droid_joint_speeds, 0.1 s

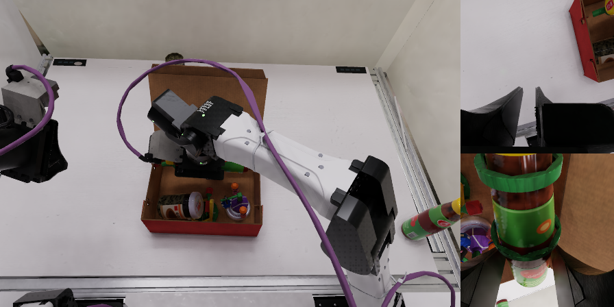R joints 52 122 112 -64 13 -37, 322 11 121, 34 7 -94, 94 -5 33, 52. L joints 5 63 73 -63 15 19, 251 295 243, 61 -20 -77, -32 -95 -1, 19. Camera -1 5 702, 51 -4 -86, -2 -100 4

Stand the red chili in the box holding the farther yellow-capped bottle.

[0.01, -0.03, -0.08, 0.07, 0.02, 0.00, 0.88, 0.00, 0.00, 0.00, 0.00, 0.00, 0.00, 0.79]
